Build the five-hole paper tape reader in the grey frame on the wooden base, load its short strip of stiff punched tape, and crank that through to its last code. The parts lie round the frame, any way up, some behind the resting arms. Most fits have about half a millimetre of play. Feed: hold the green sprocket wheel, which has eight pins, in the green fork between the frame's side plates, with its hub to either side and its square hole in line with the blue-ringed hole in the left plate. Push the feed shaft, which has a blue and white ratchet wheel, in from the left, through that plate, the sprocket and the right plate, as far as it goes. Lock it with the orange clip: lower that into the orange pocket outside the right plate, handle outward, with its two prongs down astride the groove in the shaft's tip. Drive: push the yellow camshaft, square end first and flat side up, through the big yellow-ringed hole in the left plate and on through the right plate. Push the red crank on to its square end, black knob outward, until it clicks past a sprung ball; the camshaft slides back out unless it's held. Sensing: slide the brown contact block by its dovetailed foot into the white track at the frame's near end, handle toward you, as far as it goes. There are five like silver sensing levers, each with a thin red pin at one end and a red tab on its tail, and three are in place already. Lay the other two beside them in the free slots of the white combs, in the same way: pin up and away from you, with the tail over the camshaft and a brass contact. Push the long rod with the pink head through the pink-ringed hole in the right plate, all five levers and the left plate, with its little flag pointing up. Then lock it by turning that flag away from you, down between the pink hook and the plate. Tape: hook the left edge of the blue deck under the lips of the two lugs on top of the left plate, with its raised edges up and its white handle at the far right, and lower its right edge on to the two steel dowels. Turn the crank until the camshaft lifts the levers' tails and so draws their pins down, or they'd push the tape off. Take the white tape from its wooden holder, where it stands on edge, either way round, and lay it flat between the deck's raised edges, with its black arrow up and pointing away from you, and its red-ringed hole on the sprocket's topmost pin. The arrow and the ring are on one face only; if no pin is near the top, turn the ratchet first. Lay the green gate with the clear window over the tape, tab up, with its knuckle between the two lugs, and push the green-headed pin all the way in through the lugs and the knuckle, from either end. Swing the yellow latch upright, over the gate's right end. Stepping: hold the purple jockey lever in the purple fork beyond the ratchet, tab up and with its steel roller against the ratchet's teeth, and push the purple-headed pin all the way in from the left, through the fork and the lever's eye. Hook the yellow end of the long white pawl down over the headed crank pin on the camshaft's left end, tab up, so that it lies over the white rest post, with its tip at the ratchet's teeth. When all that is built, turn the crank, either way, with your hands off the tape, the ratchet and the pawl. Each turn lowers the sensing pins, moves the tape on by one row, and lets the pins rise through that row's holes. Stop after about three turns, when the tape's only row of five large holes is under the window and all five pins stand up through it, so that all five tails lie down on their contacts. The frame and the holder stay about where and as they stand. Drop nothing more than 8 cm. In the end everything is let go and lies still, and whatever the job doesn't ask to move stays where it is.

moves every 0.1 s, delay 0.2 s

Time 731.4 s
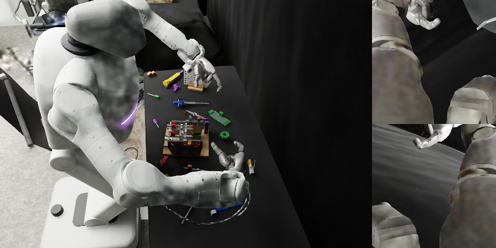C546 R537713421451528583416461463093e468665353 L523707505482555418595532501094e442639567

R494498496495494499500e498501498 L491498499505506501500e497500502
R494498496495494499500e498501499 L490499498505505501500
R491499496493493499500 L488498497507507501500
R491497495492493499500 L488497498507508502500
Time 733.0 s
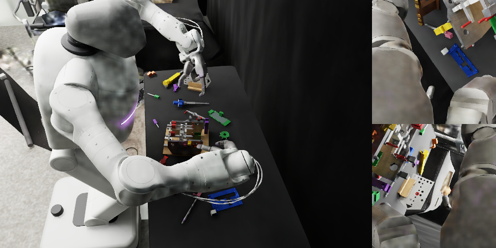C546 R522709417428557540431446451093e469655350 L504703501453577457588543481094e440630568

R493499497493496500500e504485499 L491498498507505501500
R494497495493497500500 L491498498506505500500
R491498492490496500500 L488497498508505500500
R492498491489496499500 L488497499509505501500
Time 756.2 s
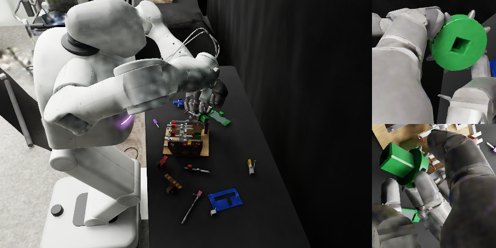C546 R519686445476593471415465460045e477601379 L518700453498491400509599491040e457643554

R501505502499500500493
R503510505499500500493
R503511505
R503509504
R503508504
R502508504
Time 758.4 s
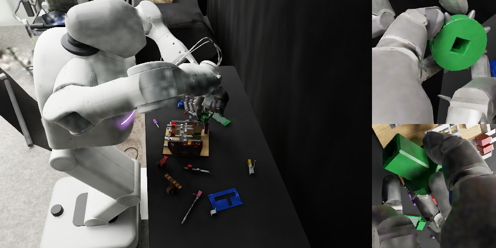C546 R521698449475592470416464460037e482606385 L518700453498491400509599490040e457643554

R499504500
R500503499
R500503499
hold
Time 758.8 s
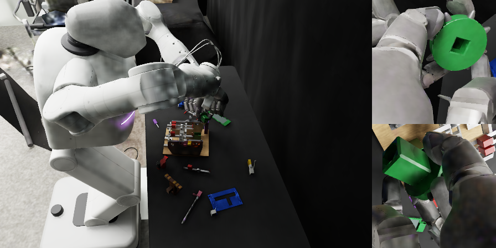C546 R521699449475592469416464460037e482607385 L518700453498491400509599490040e457643554

hold
R500500500499500500464
R500500500499500500464
R500500500500500500484
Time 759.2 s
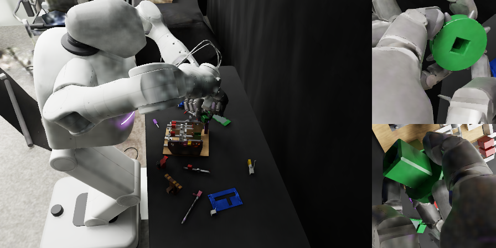C546 R521700449475592469416464460028e482607385 L518700453498491400509599490040e457643554

R500500500500500500484
R500500500500500500484
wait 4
L500500500500500500522
L500500500500500500522
L500500500500500500517
hold
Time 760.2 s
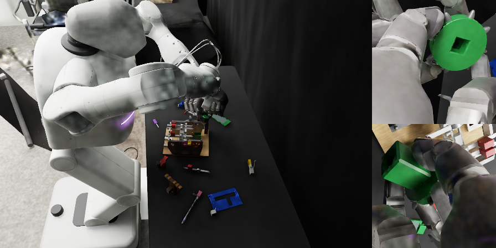C546 R521700449475592469416463460019e482607386 L518700453498491400509599490054e457643554

hold
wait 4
L498501504
L496501507
L496501508
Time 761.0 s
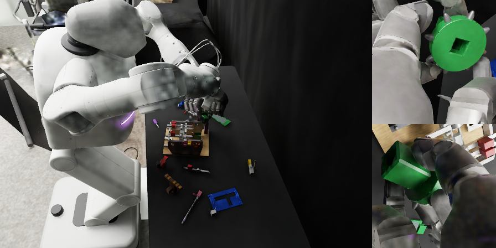C546 R521700449475592469416463460019e482607386 L517700454498490400509599490056e457643554

L496501507
L496501506
L497501506
L497501506
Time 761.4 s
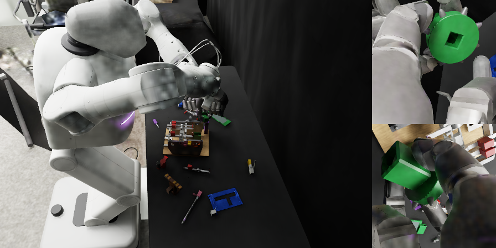C546 R521700449475592469416463460019e482607386 L516700457498490400509599490056e455643556

L497501505
L498501504e500494501
L498501504e501494501
L499499503
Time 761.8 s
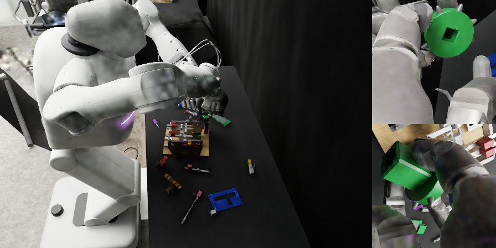C546 R521700449475592469416463460019e482607386 L514701459498491400509599491056e454642557

L499500503
L498500503
L498500503
L499500503
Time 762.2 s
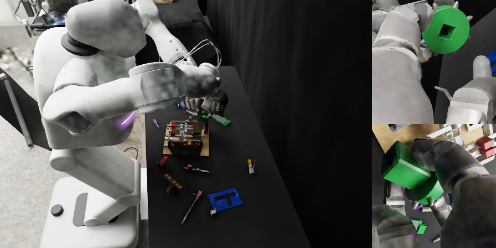C546 R521700449475592469416463460019e482607386 L514701460498491400509599490056e453641558

L498500503
L498500503
L498500504
L498501503
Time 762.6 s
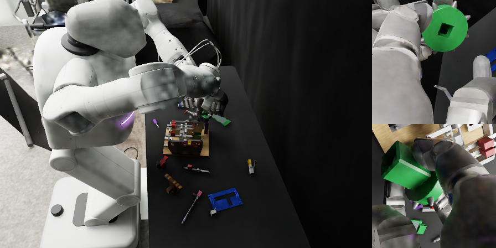C546 R521700449475592469416463460019e482607386 L513701461498490400509599490056e453641559

L498501503
L498500503
L499500502
hold
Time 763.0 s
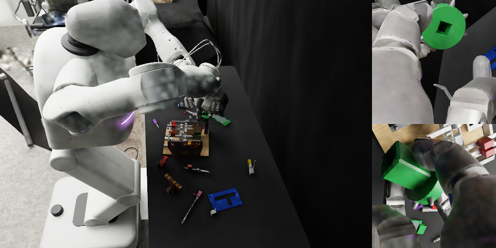C546 R521700449475592469416463460019e482607386 L512701463498490400509599490056e452640560

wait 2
L498501506498495504500
L497502512497491508500
L497503512497491508500
L497503511496492507500
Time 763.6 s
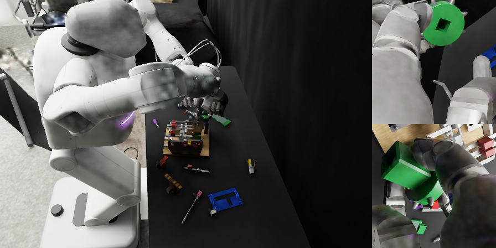C546 R521700449475592469416463460019e482607386 L511701465503489401505599489056e450641561

L497504513496491509500
L497503512497491509500
L497503512497492508483
L497505513497491508483
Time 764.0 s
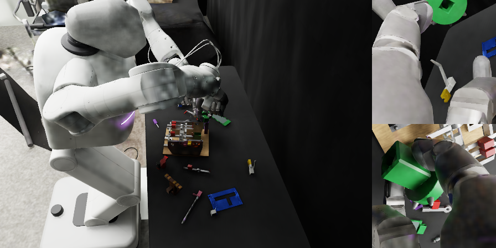C546 R521700449475592469416463460019e482607386 L510703470519485403493598483056e444641565

L497505512497491508494
L496505512496492509500
L496505513496492509500
L497505512497492509500
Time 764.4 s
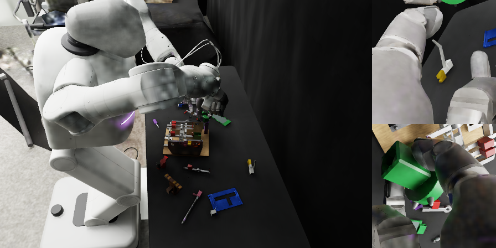C546 R521700449475592469416463460019e482607386 L508705476533483407484596476041e440641567

L497505512497491509500
L496505513497491509500
L496505513497492509500
L499503507498495505500
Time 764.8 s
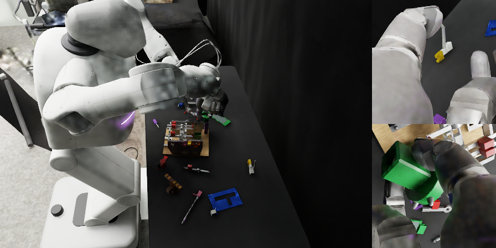C546 R521700449475592469416463460019e482607386 L506707481547484413474592469041e436641569

L498504507498495505500
L497505511496493508500
L497506513496492509500
L498503507498495505500
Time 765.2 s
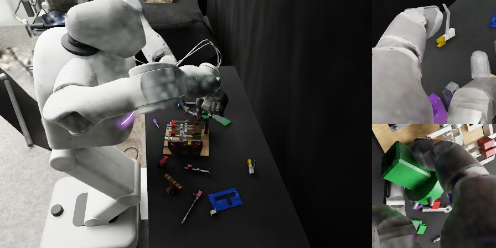C546 R521700449475592469416463460019e482607386 L505709485556485418469587463041e433640571

L498503507498495505500
L497505511497493508500
L496506512497493509500
L498504507498496505500
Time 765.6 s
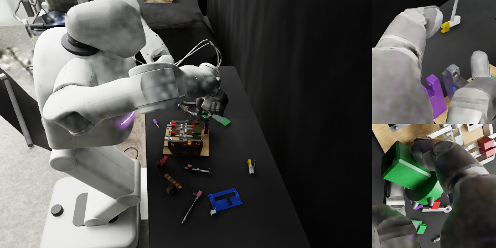C546 R521700449475592469416463460019e482607386 L504711489564488424464583457041e430640572

L498504507497495505500
L497505511496493508500
L496506512496493509500
L497504508498495505500
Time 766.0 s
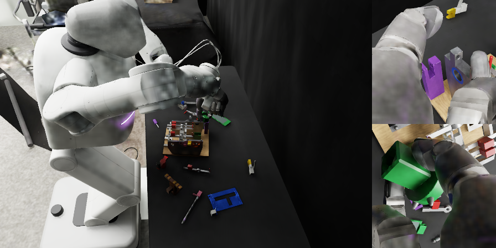C546 R521700449475592469416463460019e482607386 L503713493572492431460577450041e427639573

L497504508498495505500
L497506510496493508500
L496507511496493509500
L497505508497495506500
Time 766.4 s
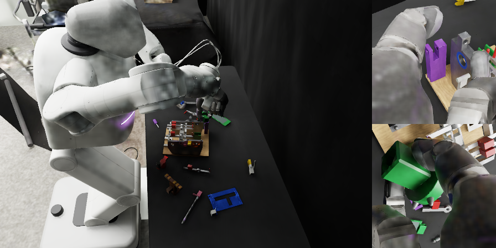C546 R521700449475592469416463460019e482607386 L502715497578496438458570443041e425639573

L498504508497495505500
L497506510496494507500
L496507512496493508500
L497505509498495506500
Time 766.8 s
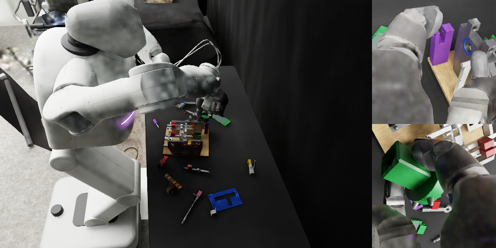C546 R521700449475592469416463460019e482607386 L500717501583501444456563436041e423638574

L497505508497495506500
L497506510496493507500
L497507512496493508500
L497505509497495506500
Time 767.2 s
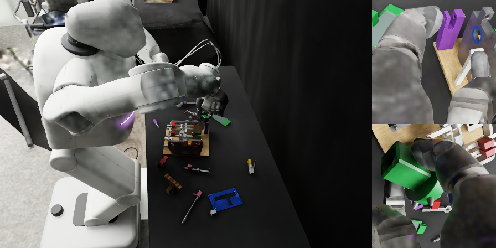C546 R521700449475592469416463460019e482607386 L499720505587507452456555429041e421638574

L497505508497495505500
L497507510496494507500
L496508512495493508500
L497506509496495506500
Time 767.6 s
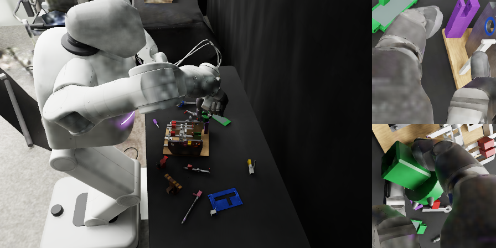C546 R521700449475592469416463460019e482607386 L498722509590513459458547423041e420637575

L497506509497495506500
L497507511496493507500
L496508511495493507500
L497506509496495505500
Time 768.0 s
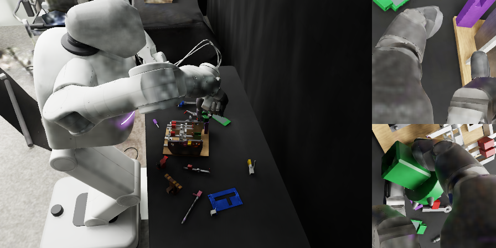C546 R521700449475592469416463460019e482607386 L496725514592520466461539416041e419637575

L497506509497495505500
L496507511496494507500
L496508511495493507500
L497507509496494506500
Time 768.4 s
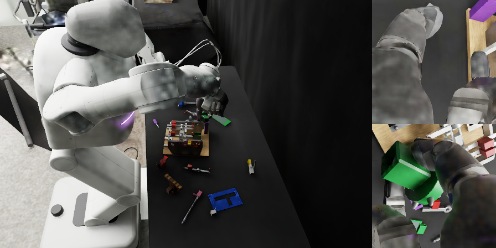C546 R521700449475592469416463460019e482607386 L495728518592527473465530411041e418637575

L497507509496495505500
L497507511495494506500
L496508511495493506500
L497507510496494505500
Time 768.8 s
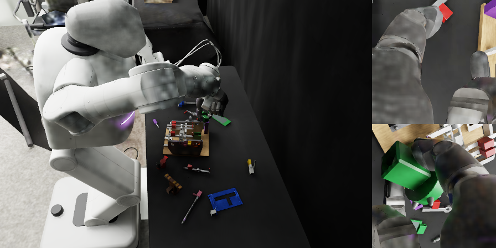C546 R521700449475592469416463460019e482607386 L493731522592533479471521407041e417637575

L497507510496494506500
L497508510495493506500
L496508510495493505500
L496508510496494505500
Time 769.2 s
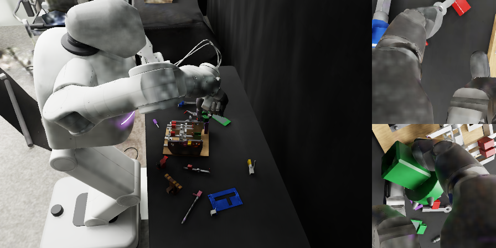C546 R521700449475592469416463460019e482607386 L492734527591539486479513403041e417637575

L497508510496494505500
L497508510495494505500
L496508510495494505500
L496508510495494505500
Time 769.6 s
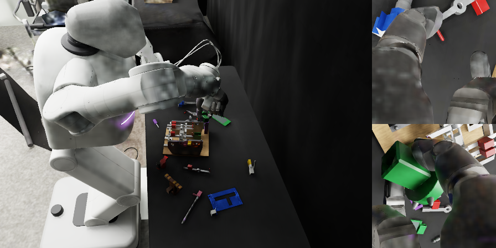C546 R521700449475592469416463460019e482607386 L491738531589545491487506401041e416638575

L498505506497496503500e495505500
L498505505497496503500e494506500
L494509508496495504500
L497507508496495503500
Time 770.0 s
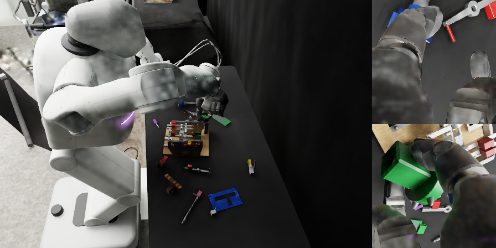C546 R521700449475592469416463460019e482607386 L489741535586550495494500400041e416640575

L498506506497496503500
L498505506497496503500
L498505506497496503500
L499503503498497502500
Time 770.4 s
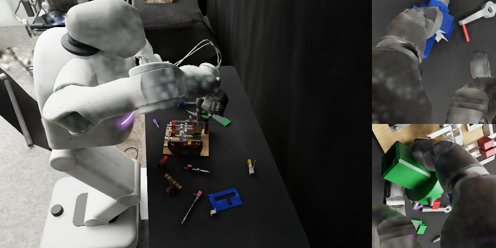C546 R521700449475592469416463460019e482607386 L488743538585553498501495400041e415641575

L499503502498498501500
L499504504498498501500e494506499
L499504504498497502500e493506499
L495506503498498503500
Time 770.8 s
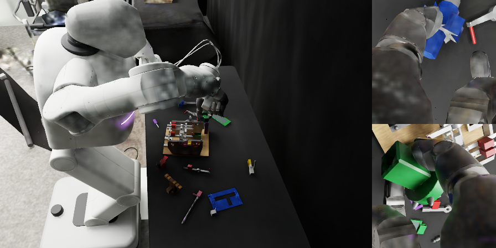C546 R521700449475592469416463460019e482607386 L488744539584555499504492400041e415642575

L499503503498498501500
L500503503499498501500
L499503503499498501500
L499502502498498501500
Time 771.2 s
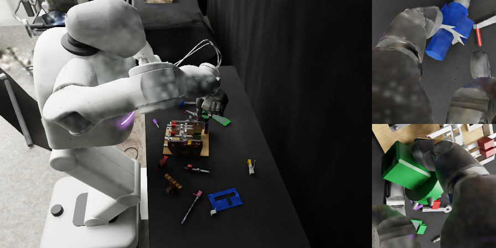C546 R521700449475592469416463460019e482607386 L487746541582557501507491401041e414643574

L499502502498498501500
L500502502499498501500e493506499
L500502502499498501500e492506499
L495505502498498502500
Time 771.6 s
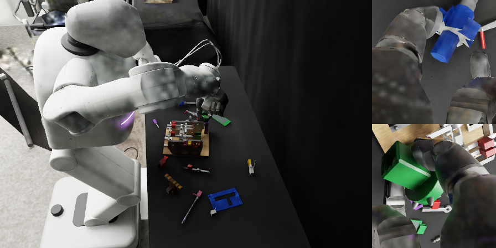C546 R521700449475592469416463460019e482607386 L488746542582557502510489401041e413644574

L498503502
L499503502499498501500
L499503502
L500502503499498501500
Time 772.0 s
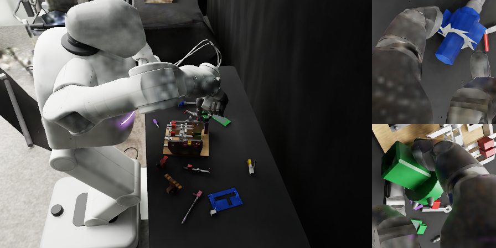C546 R521700449475592469416463460019e482607386 L487748543581559503513487402041e412646574

Le494504499
Le494504499
L496503499
hold
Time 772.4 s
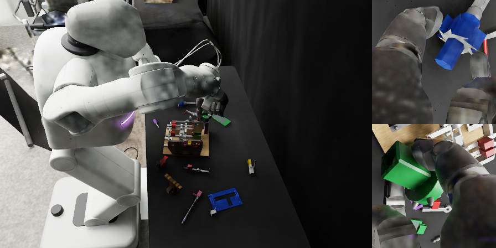C546 R521700449475592469416463460019e482607386 L486749544580560504515487402041e411646574

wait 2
L498502495502502500500
L496503491504503500500
L496503491504502500500
L497504493504502500500
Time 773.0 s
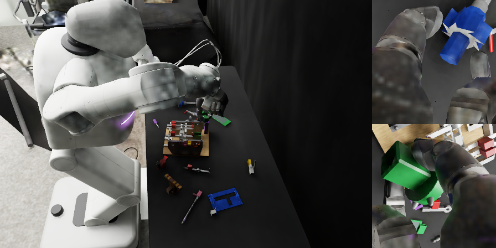C546 R521700449475592469416463460019e482607386 L486749542580560504512490401041e410647574

L497503493504502500500
L497502493503501500500
L498502496e493505499
L500504498501501500500e494507498
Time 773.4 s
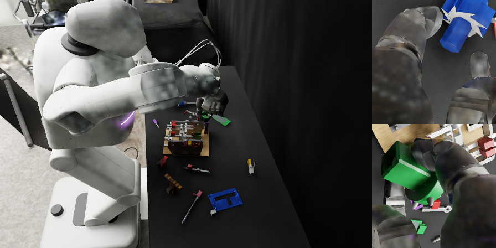C546 R521700449475592469416463460019e482607386 L484751539580559505510495401041e410647574

L498507497
L502505498501500500500
L502504498
L502503499501501500500
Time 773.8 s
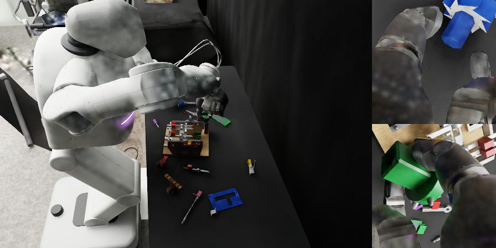C546 R521700449475592469416463460019e482607386 L484753538580559505509497400041e409649573

L502503499
L501503498
L501503499501500500500e495506498
L502503500e494507498
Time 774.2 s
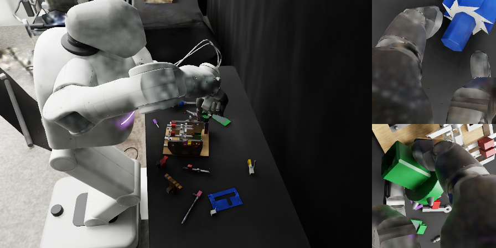C546 R521700449475592469416463460019e482607386 L485754537580559505508498400041e409651573

L499505499
L501503500
L502503500
L503503500
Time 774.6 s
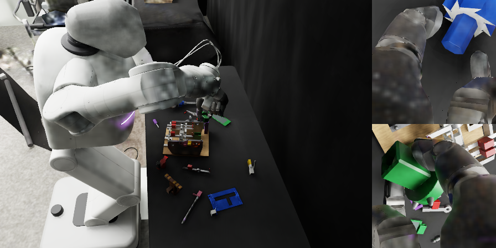C546 R521700449475592469416463460019e482607386 L486755537580559506508499400041e408653572

L503502500
L502502500
L502502499
Le495504498
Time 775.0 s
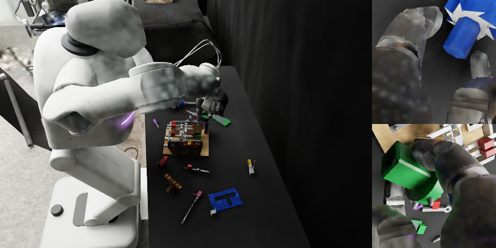C546 R521700449475592469416463460019e482607386 L487756537580559506508499400041e409655571

Le495503499
L497502500500500501460
L499500501500500500460
L500500500500500500488
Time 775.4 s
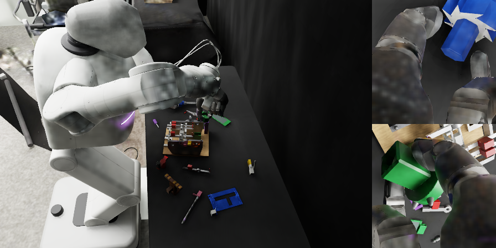C546 R521700449475592469416463460019e482607386 L487757537580559506508499400015e408656571

L500500500500500500488
L500500500500500500488
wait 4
R500501503503501501490 L501494500503501499490
R499503505506503503490 L502488500505502499490
R498504505507504504490 L503486501506502498490
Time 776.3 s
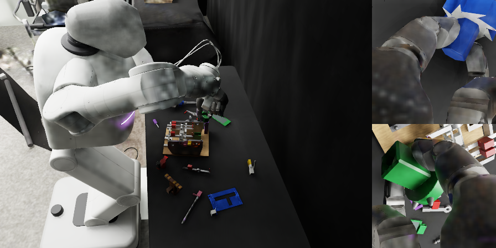C546 R521700450474592471416464460019e482608385 L487756537581559506508501400014e408655571

R498504505507503503490 L503486501506502498490
R499502503505502502490 L502491501504501499490
R498503505508505504490 L504495501509502497490
R497506510513508506490 L506496500515505495490
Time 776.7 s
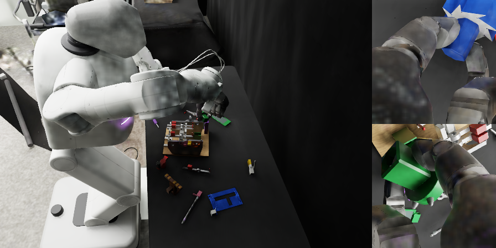C546 R520702451469593480416464461019e483611381 L488751537582557509505508400014e407651573

R497507510514509507490 L507497500516506494490
R498507510513509506490 L508497500516506494490
R498507510512510506490 L508497499516506494490
R497507510512511507490 L508497499516505493490
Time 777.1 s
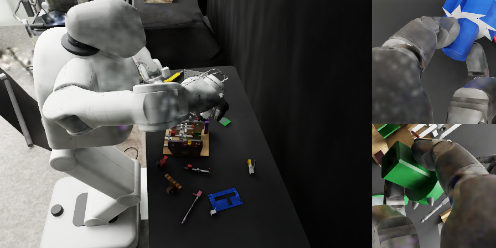C546 R519704455461592501414464464019e484616377 L490750537587548514499529404014e408651573

R497507509511512506490 L507497499515505493490
R498507509511513506490 L507497499515506493490
R498507510510513506490 L508497499516507493490
R497507510509513506490 L508497499515507493490
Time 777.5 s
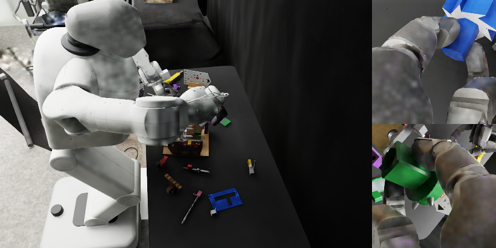C546 R518707460454584528412461474019e484623372 L494748537593533516495555417014e409653572

R497507510508514506490 L508497499514507492490
R498507510507515506490 L508498499514507492490
R497507510507515506490 L508498500515507492490
R497507510506515506490 L508497500514507491490
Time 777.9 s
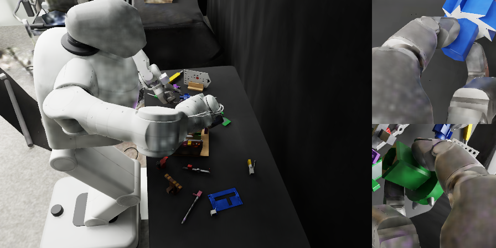C546 R517710465456575548411455488019e484629369 L497747537598519511494573432014e410656571

R498507510505515507490 L508497500513507491490
R498507510505516507490 L508497500514508492490
R497507510503516506490 L508497499514509491490
R497507510502516506490 L508497499513509491490
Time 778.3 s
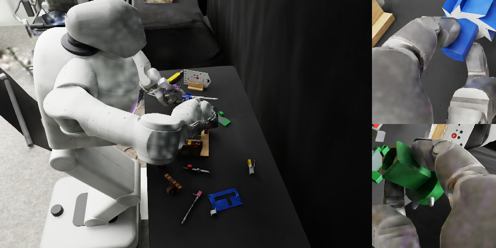C546 R517713470462566565415447505019e484635368 L501746537600504502497587451014e412659569

R497507510502516506490 L508498500512509491490
R497507510501516507490e505498513 L508497500512509491490
R497507510500516507490e507494518 L508497499512510491490
R498506511499515505490 L508497500512511491490
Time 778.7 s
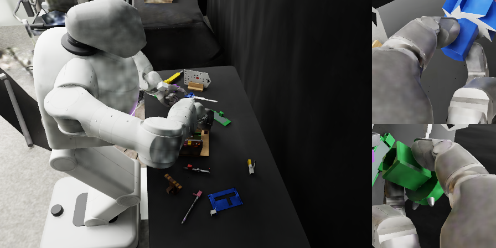C546 R515716474474561575425438524019e485639371 L504745537599491487505595469014e413661568

R497507511498515506490 L508497500511511491490
R496507510497515507490 L509497500511511491490
R496507510496515507490e506494525 L509497499511512491490
R495506510496515507490e506491528 L509497500510512491490
